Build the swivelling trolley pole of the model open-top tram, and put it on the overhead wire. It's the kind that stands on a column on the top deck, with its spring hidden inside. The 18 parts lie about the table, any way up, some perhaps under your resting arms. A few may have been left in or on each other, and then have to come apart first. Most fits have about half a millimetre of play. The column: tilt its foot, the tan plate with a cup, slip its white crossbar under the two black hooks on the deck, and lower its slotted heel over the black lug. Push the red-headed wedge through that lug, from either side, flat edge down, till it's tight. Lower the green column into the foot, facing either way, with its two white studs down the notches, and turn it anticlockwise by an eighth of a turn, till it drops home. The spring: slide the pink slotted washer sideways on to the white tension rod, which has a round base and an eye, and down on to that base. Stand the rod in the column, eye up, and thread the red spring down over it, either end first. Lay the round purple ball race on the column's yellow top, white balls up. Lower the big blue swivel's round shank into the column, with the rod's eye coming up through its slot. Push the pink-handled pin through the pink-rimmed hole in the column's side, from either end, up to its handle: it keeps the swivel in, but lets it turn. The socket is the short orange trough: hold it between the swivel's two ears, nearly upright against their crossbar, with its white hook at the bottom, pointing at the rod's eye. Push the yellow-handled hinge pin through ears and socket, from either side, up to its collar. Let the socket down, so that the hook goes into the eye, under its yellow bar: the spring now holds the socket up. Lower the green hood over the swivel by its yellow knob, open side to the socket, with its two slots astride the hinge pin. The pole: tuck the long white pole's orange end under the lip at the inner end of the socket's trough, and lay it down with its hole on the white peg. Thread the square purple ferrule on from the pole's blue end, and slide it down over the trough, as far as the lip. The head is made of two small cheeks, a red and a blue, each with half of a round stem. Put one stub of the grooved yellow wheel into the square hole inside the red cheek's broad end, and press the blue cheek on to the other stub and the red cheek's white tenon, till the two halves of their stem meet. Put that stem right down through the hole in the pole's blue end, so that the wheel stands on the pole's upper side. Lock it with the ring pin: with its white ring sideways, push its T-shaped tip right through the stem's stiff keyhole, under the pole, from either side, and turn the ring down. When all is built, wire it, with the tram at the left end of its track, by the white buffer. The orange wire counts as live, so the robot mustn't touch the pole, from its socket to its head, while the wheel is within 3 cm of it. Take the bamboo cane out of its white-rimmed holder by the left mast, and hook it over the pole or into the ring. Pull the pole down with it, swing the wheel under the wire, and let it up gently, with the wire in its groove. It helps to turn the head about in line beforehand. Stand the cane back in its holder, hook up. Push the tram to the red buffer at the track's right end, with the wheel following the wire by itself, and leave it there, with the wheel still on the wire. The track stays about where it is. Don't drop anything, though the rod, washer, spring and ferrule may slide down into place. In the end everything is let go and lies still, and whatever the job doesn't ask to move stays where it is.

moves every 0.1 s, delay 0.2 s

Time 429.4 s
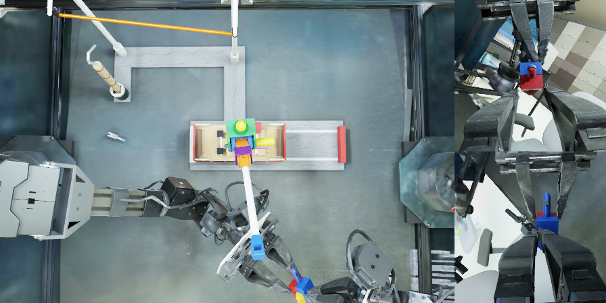C585 R527659204426568500557562555000 L524666205577471443438443446025

R498511509502502497500 L506468517497496494490
R498511509502503497500 L506468517497496494490
R498511509502503498500 L506468517497496495490
R498511509502503498500 L506467517497496494490
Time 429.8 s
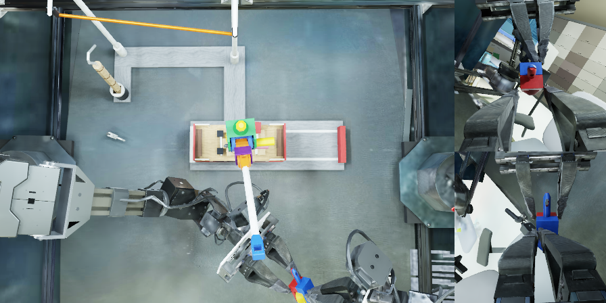C585 R527659204426568500557562555000 L524666205577472442438443446025

R498511508502502498500 L506468517497496494490
R498511509503502497500 L506468518497496494490
R498512509503503497500 L506468518497496495490
R498513509502503497500 L507466519497496494490
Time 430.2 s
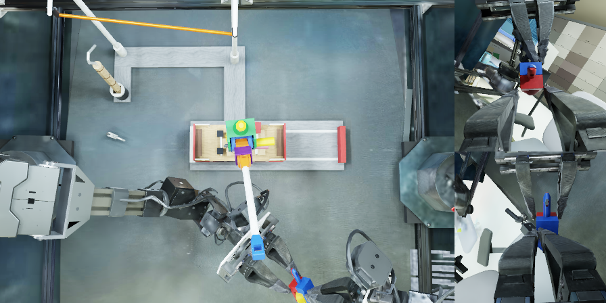C585 R527659204426568500557562555000 L524666205577472442438443446025

R497514509502502497500 L507464519497496494490
R497516509502503497500 L508461520497496494490
R497517510502503497500 L508460522497496494490
R497517511503503497500 L509458524497495494490
R497518511503503497500 L509455525496495493490
R497518511503503497500 L509455525496495493490
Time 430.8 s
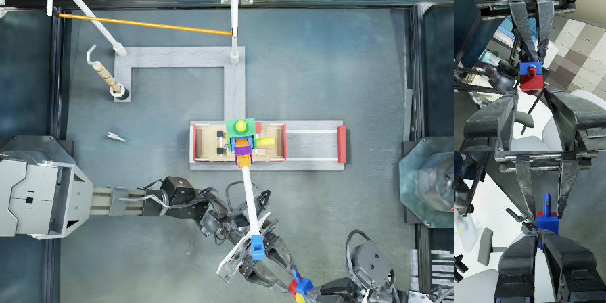C585 R527659204426567499556562554000 L524666205576473441438442446025

R497517512503503497500 L510455526496494492490
R497517512504503497500 L510454526495494492490
R497517512504503497500 L509455525495494492490
R497516512504503497500 L509455525495494492490
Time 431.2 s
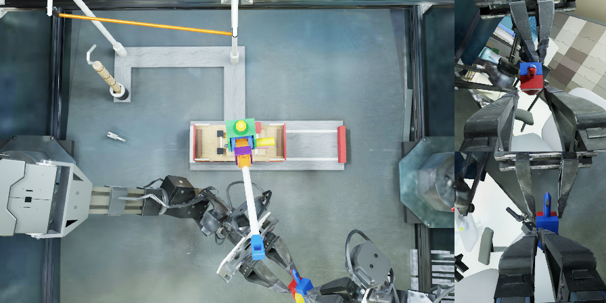C585 R527660203426567499556563554000 L524667205576475440439442446025

R497515512503503497500 L510454526495494491490
R497516512503503496500 L509455525495494492490
R497516513504503496500 L510454525495494491490
R497516512504503496500 L510455526495494492490
R497514511503503497500 L508460522496494493490
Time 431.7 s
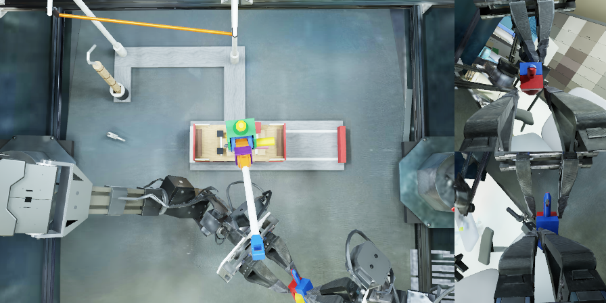C585 R527660203426567499555563555000 L524667205576475440439442447025

R498512510502503498500 L507466519497495494490
R498510508502502498500 L506471516497496495490
R499507506 L505477513497497496490
R499506505501501499500 L504481510498497497490
R500504503 L503487507499498498490
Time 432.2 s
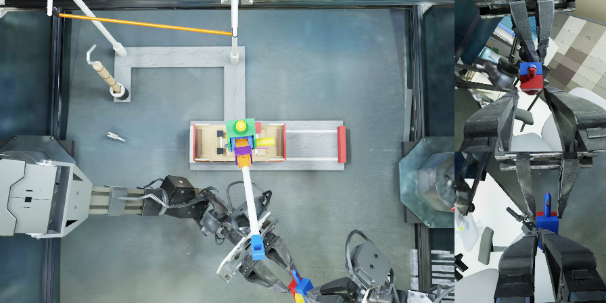C585 R527660203425567499555563555000 L524667205576475440439442447025

R500502502501500500500 L502492505499499499490
R501500500 L501497501500500500490
R505497501 L501497501
R508495500 L501496502
R509492501 L501497502
R507493499
R507493497
R508492496
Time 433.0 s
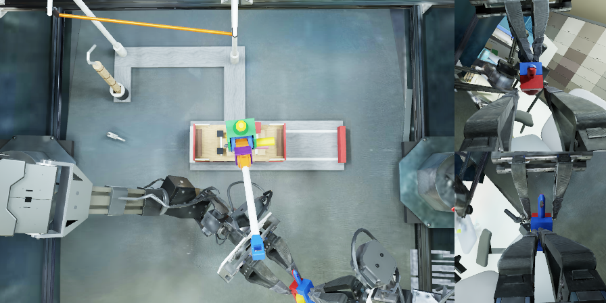C585 R529659205426567501556562555000 L524666205576474440438442447025

R509491497 L500501502
R509490497 L500501502
R508491497 L500502501
R505493496 L499502500
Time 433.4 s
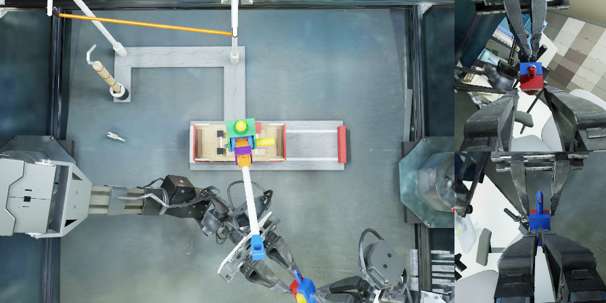C585 R531658205426567501557561555000 L525665205576474441438442447025

R503495496 L499502499
R502495496
R502495496 L499502499
R502495497
